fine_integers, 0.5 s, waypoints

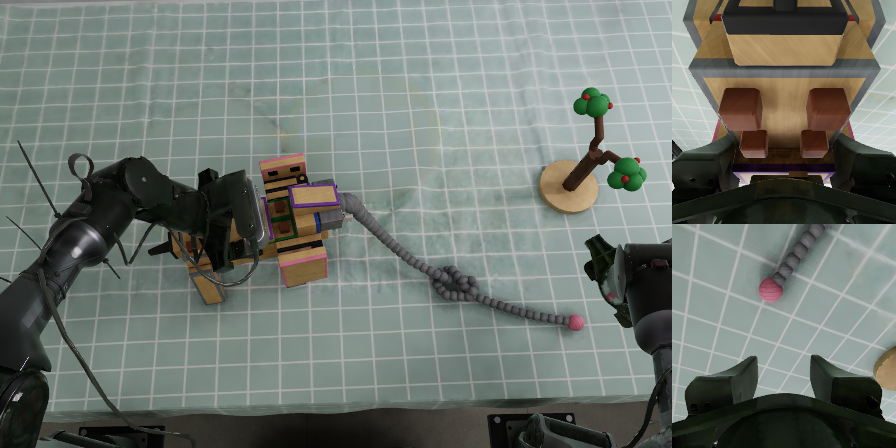R 203 -412 89, 15 -30 -94, 91 41 2, 45. L 302 103 110, 10 -50 -86, 98 19 0, 63. Camera 3 -12 856, 38 -1 -93, -3 -100 0
20342,-41180,8949,15496,23761,-2450,4519,30199,10312,10955,17112,20786,-4637,6321

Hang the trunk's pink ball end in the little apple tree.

20135,-41346,8926,15433,23778,-2580,4556,30228,10113,11277,17164,20642,-4704,2233
